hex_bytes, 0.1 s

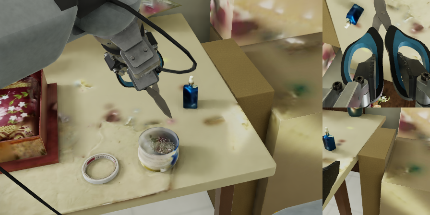R 433 478 602, -45 24 86, 88 -3 47, 100. L -63 413 616, 5 77 64, -88 34 -34, 24. Camera 696, -3 64 77, 100 5 0

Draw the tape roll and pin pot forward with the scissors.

8008008008008008000007B383384A8407E0600FF8
